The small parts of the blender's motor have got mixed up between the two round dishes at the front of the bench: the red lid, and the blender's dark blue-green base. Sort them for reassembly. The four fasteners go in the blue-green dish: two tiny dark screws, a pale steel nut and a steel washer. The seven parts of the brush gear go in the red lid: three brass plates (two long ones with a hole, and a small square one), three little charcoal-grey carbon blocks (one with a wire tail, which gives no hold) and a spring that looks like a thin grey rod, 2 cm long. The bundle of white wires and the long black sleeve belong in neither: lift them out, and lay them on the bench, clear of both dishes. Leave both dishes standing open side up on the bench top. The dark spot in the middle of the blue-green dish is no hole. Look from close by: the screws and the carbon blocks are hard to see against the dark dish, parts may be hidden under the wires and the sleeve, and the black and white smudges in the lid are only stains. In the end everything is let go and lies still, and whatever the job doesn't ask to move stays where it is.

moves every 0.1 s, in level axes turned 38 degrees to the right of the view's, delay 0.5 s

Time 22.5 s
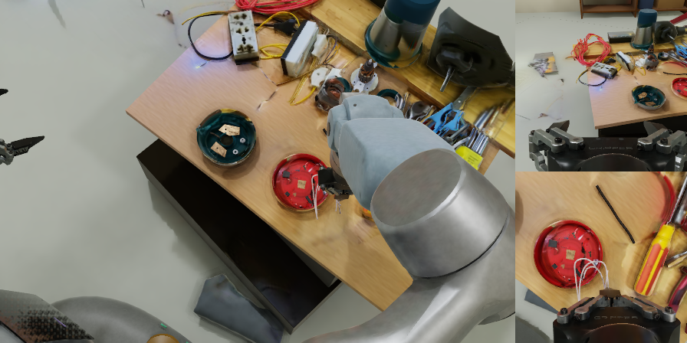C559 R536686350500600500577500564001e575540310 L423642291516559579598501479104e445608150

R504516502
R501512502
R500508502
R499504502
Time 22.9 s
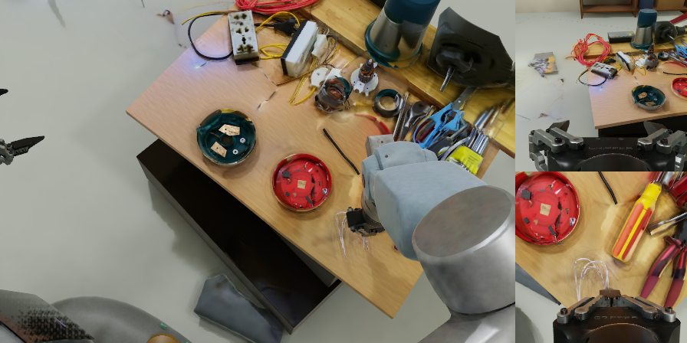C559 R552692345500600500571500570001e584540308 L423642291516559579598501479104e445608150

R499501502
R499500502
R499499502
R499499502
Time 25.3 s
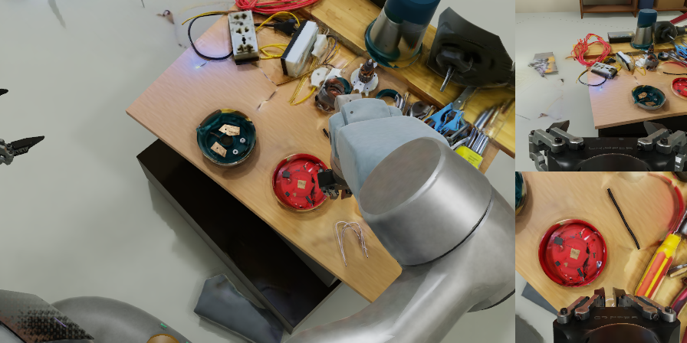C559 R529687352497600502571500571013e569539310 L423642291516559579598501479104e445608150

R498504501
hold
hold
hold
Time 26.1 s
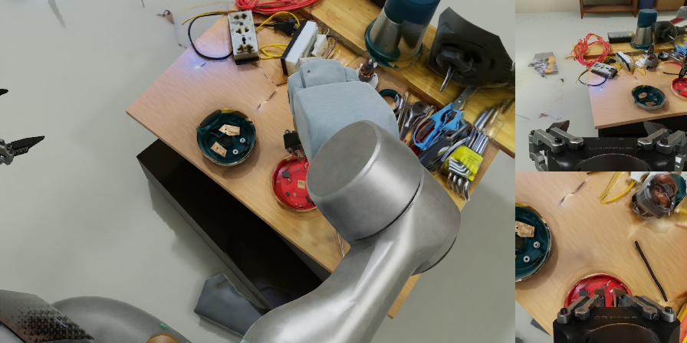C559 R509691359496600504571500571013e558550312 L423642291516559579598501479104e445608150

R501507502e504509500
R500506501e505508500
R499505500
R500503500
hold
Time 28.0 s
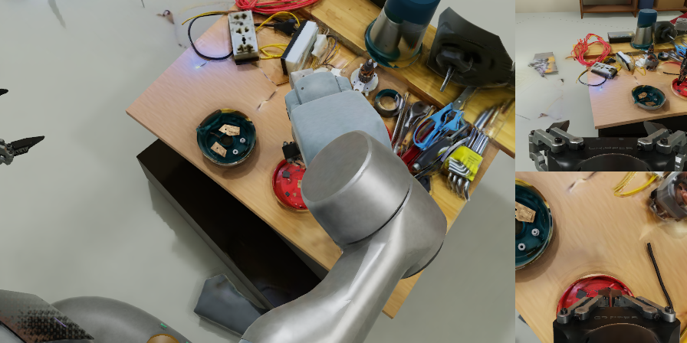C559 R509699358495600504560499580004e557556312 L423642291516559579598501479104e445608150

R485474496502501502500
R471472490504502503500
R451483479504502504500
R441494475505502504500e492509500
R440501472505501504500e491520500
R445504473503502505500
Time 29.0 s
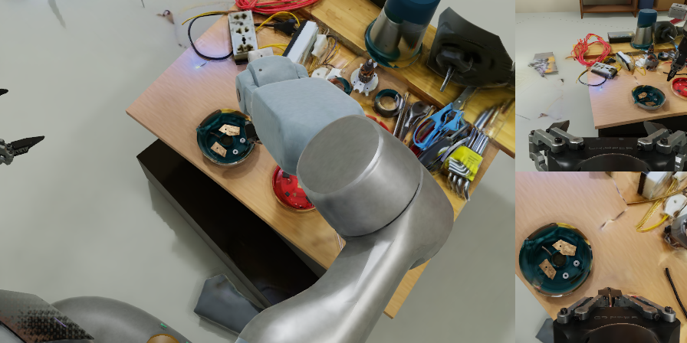C559 R490687353491599514564495577004e556550311 L423642291516559579598501479104e445608150

R501520500
R501512499
R500504501
hold
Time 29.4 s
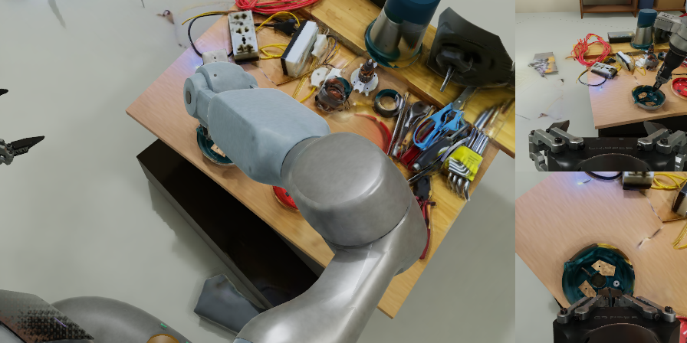C559 R475690346487598518566495575004e555562311 L423642291516559579598501479104e445608150

hold
hold
hold
R500497500500500500514
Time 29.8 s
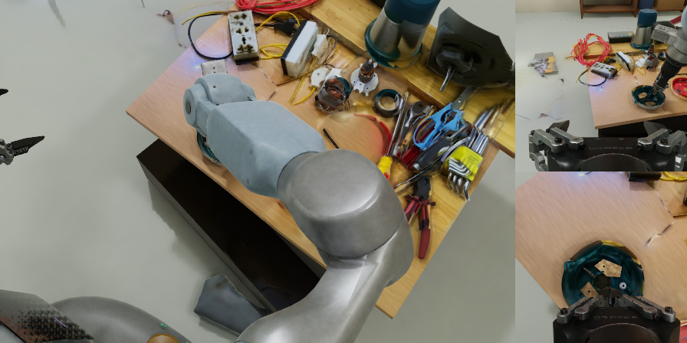C559 R474697346487598518566495575004e555569310 L423642291516559579598501479104e445608150

R500494500500500500510
R500485500500500500507
R500477500
R515476505499500498500
R531480508497500497500
R548489513495500496500
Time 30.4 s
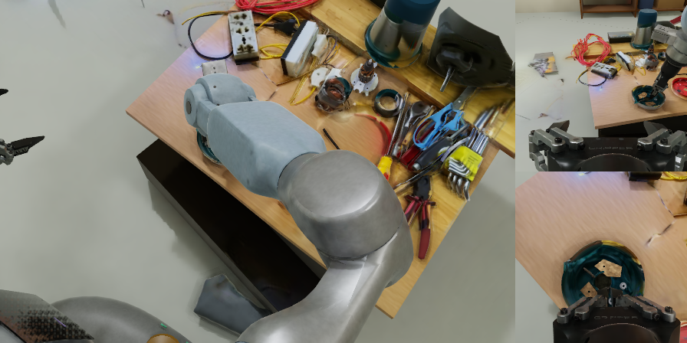C559 R474697346487598518566496575009e555569310 L423642291516559579598501479104e445608150

R558496514494500495500
R564498517495501494500
R566498520495501494500
R559501517495501495500
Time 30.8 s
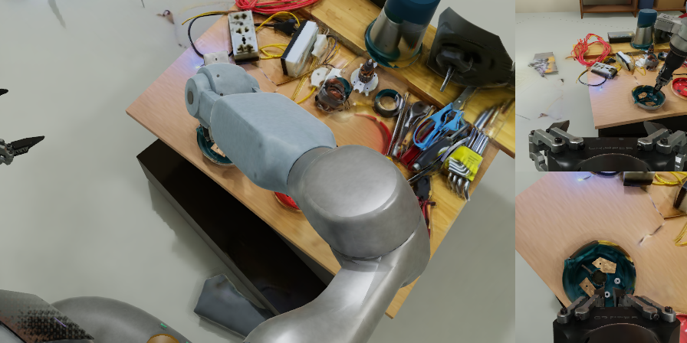C559 R478689346488598516566496575013e558563311 L423642291516559579598501479104e445608150

R553503517496501495500
R537508512497501496500
R527511511499500496500
R513508504
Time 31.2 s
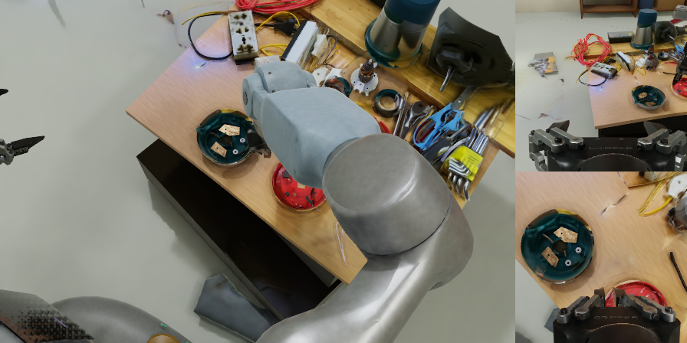C559 R499687350493600506566500575013e562551312 L423642291516559579598501479104e445608150

R506504501
hold
hold
hold
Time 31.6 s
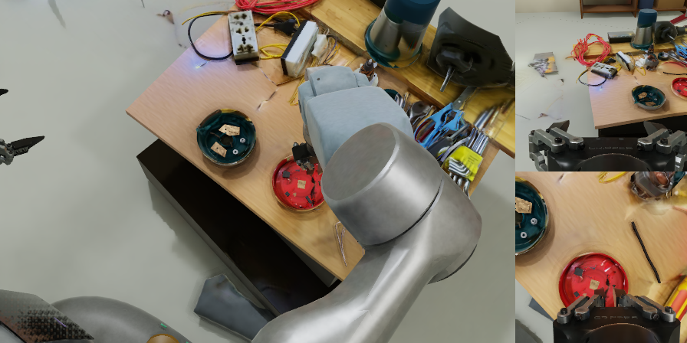C559 R517689355499600500567501574013e561546312 L423642291516559579598501479104e445608150

hold
R500509500
R500517500
R500517500
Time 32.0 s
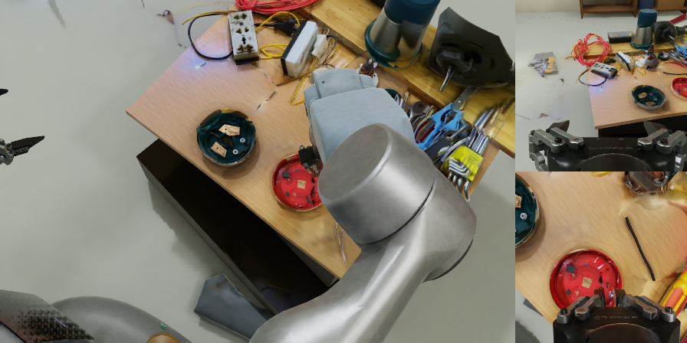C559 R519691356500600500567500574013e560548312 L423642291516559579598501479104e445608150

R501511501
R500507502
R500506501
R500504500
R500503501
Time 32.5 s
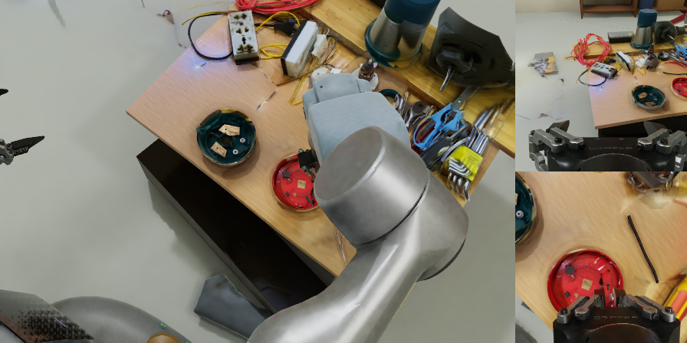C559 R519695356500600500567500574013e560551312 L423642291516559579598501479104e445608150

hold
hold
hold
hold
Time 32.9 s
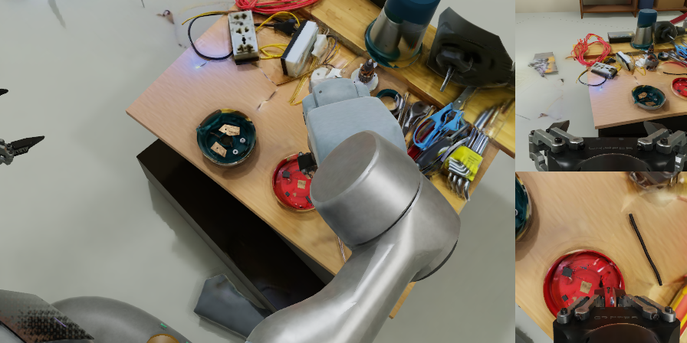C559 R519698356500600500567500574013e559554312 L423642291516559579598501479104e445608150

R500501500500500500495
R500501500500500500495
R500501499500500500495
R500500499499500500495
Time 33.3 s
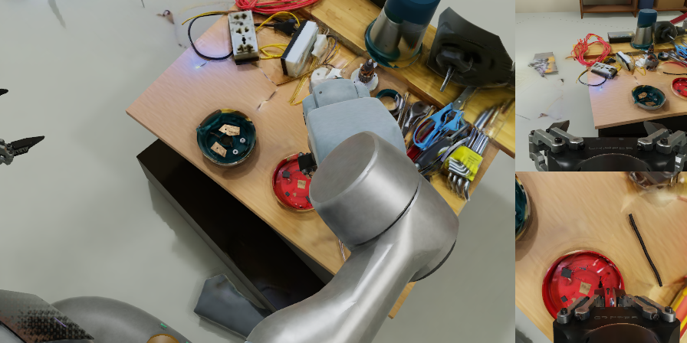C559 R519698356500600500567500574013e559554312 L423642291516559579598501479104e445608150

R500500499499500500495
hold
hold
hold
R501497500500500500505
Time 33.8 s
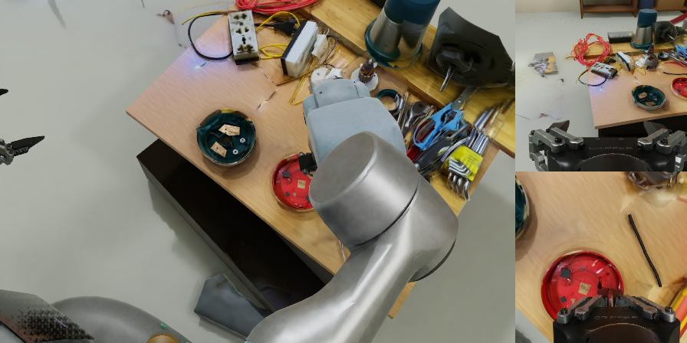C559 R519699356500600500567500574005e559555312 L423642291516559579598501479104e445608150

R500494500
R500485501
R500478502
R487474500502506501500
R476474496503511502500
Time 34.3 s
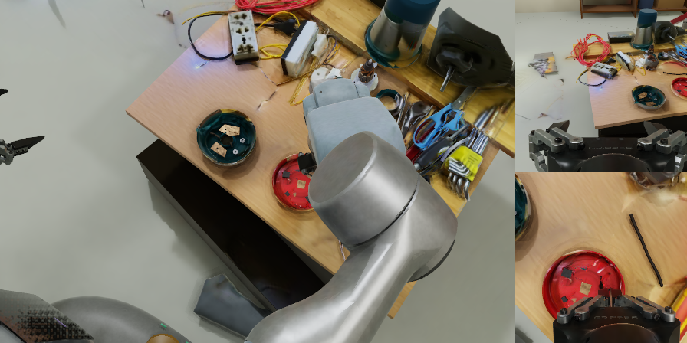C559 R519699356500600499567500574004e559554312 L423642291516559579598501479104e445608150

R457482489502514503500
R445491488503516504500
R438497486503516504500
R441500485502516504500e500531501
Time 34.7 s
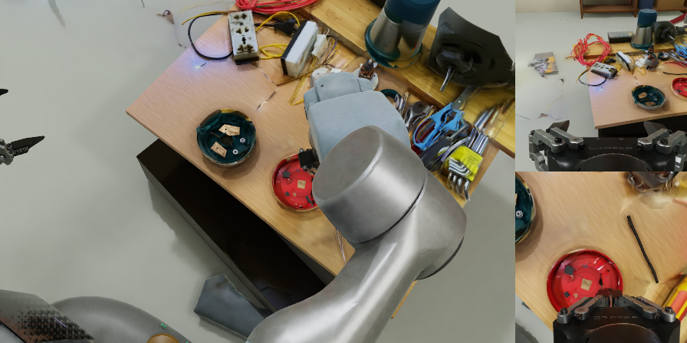C559 R519693356500600500569500573004e559550312 L423642291516559579598501479104e445608150

R446502487502515505500e504539501
R452503489501514505500
R465506492500511504500
R473508495501508503500e501537496
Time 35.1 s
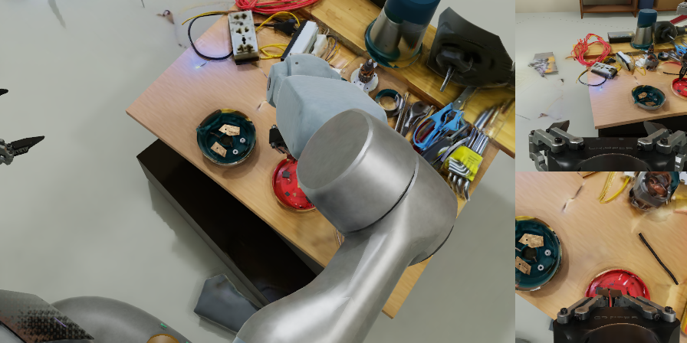C559 R502687354498600505583499556004e556547311 L423642291516559579598501479104e445608150

R487517498501505502500e504537494
R493524497499502502500
R501520501
R499510501
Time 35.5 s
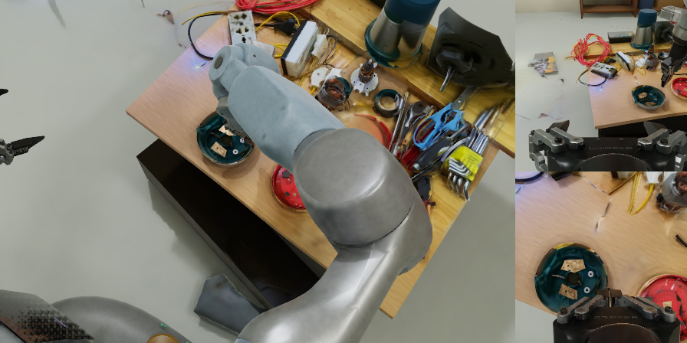C559 R483688350495599509593501538004e555560311 L423642291516559579598501479104e445608150

R497503501e503511497
R497500500e503508498
hold
R500499502
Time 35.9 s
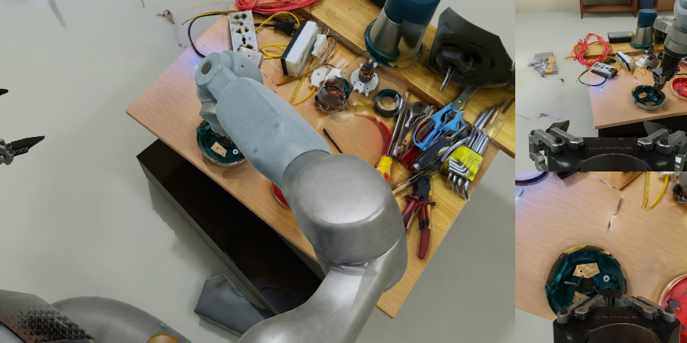C559 R478696348494599510594502533004e555573309 L423642291516559579598501479104e445608150

R500499502
hold
hold
hold
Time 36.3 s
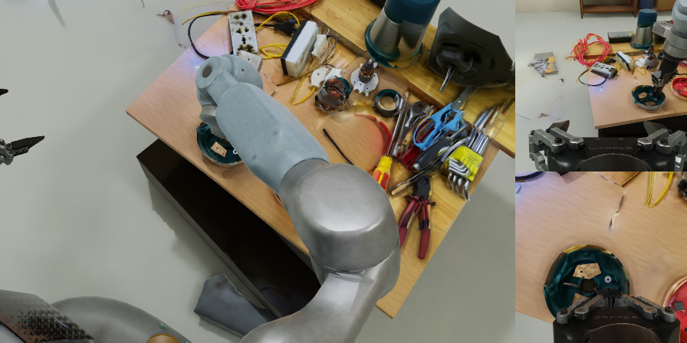C559 R477697348493599510594503533004e556577308 L423642291516559579598501479104e444608150

hold
R500496500500500500514 L511509514495503505460
R500493500500500500507 L522517527490507510460
R499484500 L537519542489512513460e328424555
R499476500e512496502 L543531540483515516460
R512471498e528494503 L546541542479517518467e345400673
R524472492 L537545543477518522479e392406700
R518484493 L513536527482512521492e442426654
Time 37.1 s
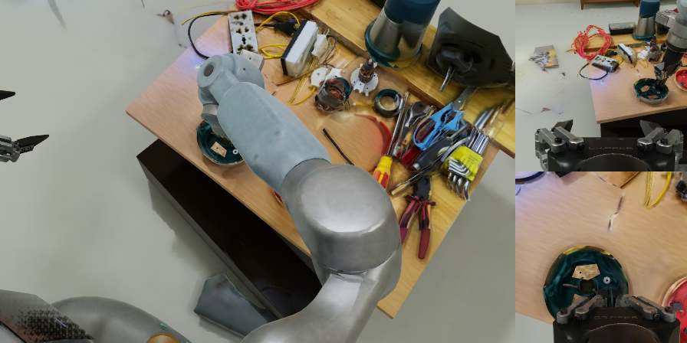C559 R478697349493599510595503532009e557577308 L424644294514563576597504478085e435606155

R526487490501499500500 L494540533480511526500e469412667
R520493490 L475535527483507526500e480415638
R537491491502500498500e538497495 L472542540479510531500e501397668
R545489484e548495491 L471549555475515536500e531369698
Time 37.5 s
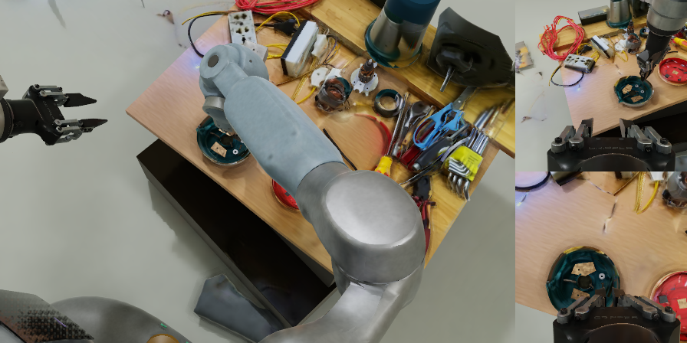C559 R482688348494599510595503532011e563574309 L444649311521573565591509460035e386586184

R558488481 L472554571472520541500e565355717
R557487482501499499500 L465558587471526546500e600342725
R555486481502499499500 L452559603472530551500e636336721
R556487480 L427558614477531553500e654348694
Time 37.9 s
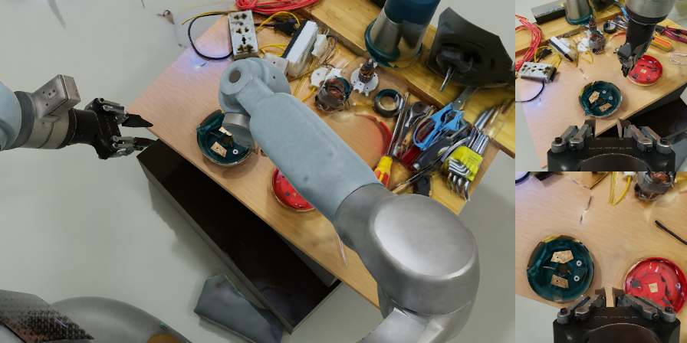C559 R492683346494599512595502532011e577570309 L463655317530578554584506446031e377582217

R556487480501499499500 L405553629483530553500e666373657
R557487481 L393538635491525548500e655404613
R556487481501499499500 L402521631497519539500e631447570
R552489484 L434499599502509524500e585473535
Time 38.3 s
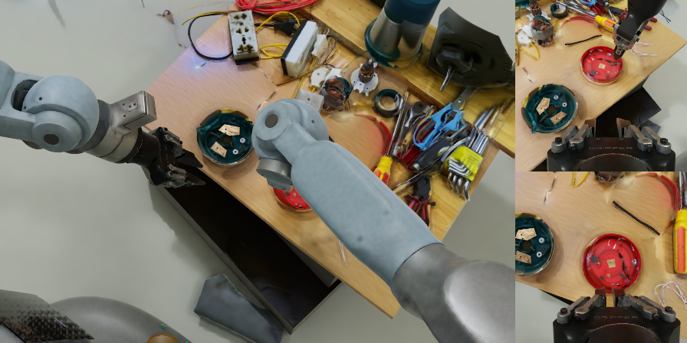C559 R515678341496599514595500532011e598566303 L488668317541586529571490430031e386578252

R544490484501500499500 L469491555504503511500e542487513
R533492488e522484477 L488496516502500503500
R525494490e514484483 L497501500
R513496495
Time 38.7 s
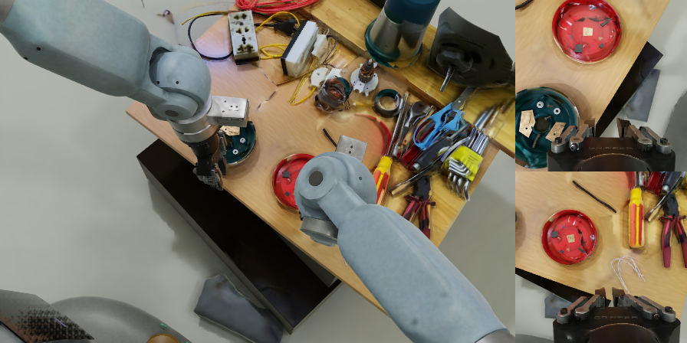C559 R540673334497599516595498532011e619560292 L482689332515599496547489413031e418555294

R505499497 Le506497501
R498500498 Le506497501
L498499501
hold
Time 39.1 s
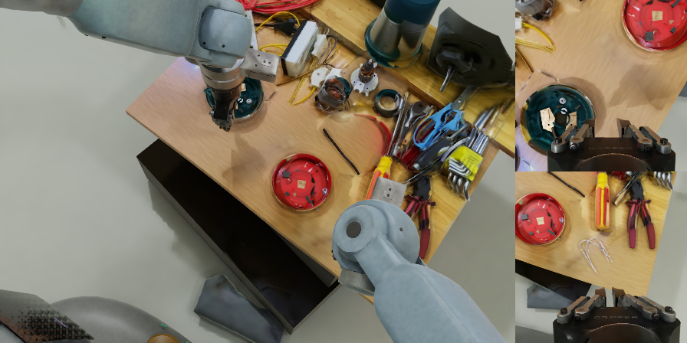C559 R556669330498599517595496532011e631555280 L470688352500600499544499410031e437548301

hold
hold
hold
hold
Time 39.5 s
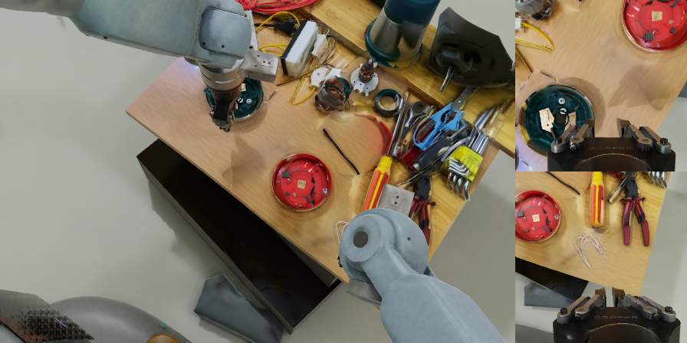C559 R559669329498598517595496532011e633553278 L470688351500600499544499410031e438548302

hold
L497492504500502500494
L494485509500503500494
L485488521500505501500
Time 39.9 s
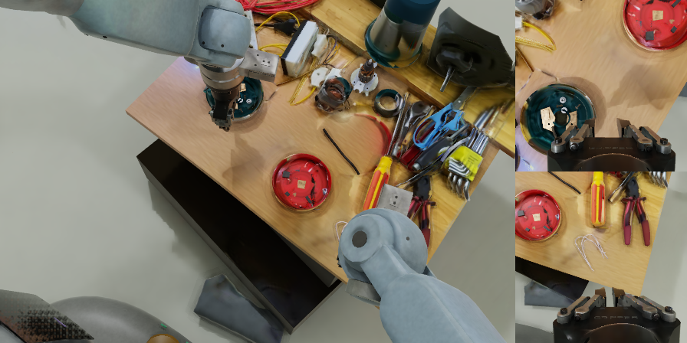C559 R559669329498599517595496532011e633553278 L470688352500600499544499410031e438547302

L478496530500508501500
L478507527501506501500
L482514520501504500500
L492512508
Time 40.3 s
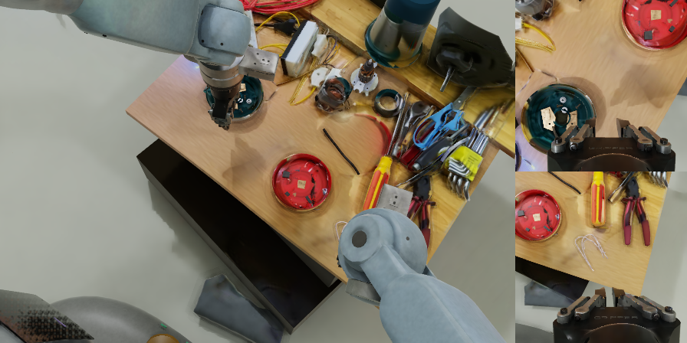C559 R559669329498599517595496532011e633553278 L469686352500600498542498409028e439547302

L496505503
hold
hold
hold
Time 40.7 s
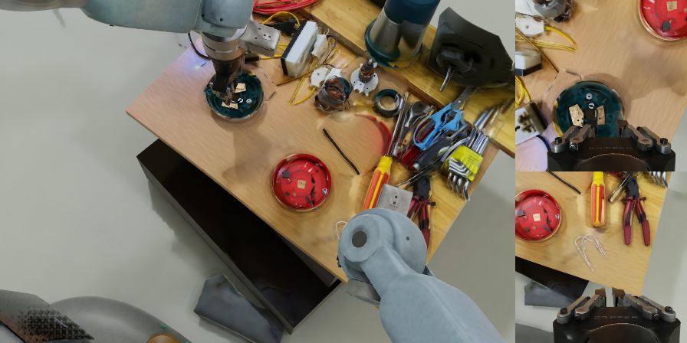C559 R559669329498599517595496532011e633553278 L463685361500600499533499406025e441548302

L499509500500499500500
L499519500500498500500
L500519499
L501513500
L501506502
L500505501e496509499
